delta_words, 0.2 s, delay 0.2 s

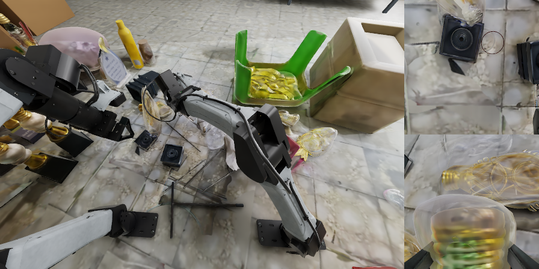R -104 441 449, -10 63 77, 97 23 -7, 50. L -276 343 217, 8 97 23, 95 -1 -31, 97. Camera 541, -2 87 50, 100 2 0

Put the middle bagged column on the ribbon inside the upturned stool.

R right 21 up 14 near 9 tipright 1 close 5 L right 0 open 1
